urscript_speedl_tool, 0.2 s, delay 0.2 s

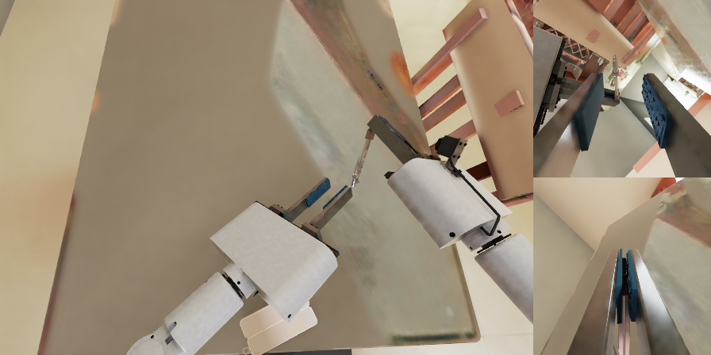R 177 348 216, -41 23 88, 79 58 22, 3. L 113 397 130, 73 12 67, -60 59 54, 31. Camera 580, 3 93 36, 100 -3 0

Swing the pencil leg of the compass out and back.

speedl(in_tool([0.000, 0.000, 0.000, 0.00, 0.00, 0.00]), a=5) # right
rq_move(255) # right
speedl(in_tool([-0.001, -0.005, 0.063, -0.01, 0.01, 0.01]), a=5) # left
rq_move(173) # left
